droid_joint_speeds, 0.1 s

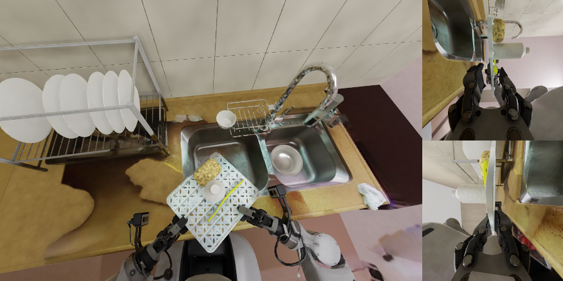R joints -117 -78 96 -102 14 -24 68, 232 -93 107, 45 89 3, 2 3 -100, 6. L joints 130 -82 -86 -104 -4 -37 -40, 203 86 105, 69 -73 0, 0 0 100, 30. Camera 235 13 637, 41 -4 -91, -3 -100 3

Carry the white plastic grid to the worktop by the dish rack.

[0.00, 0.00, 0.00, 0.00, 0.00, 0.00, 0.00, 1.00, -0.11, -0.06, 0.05, 0.03, 0.08, 0.09, 0.03, 0.83]
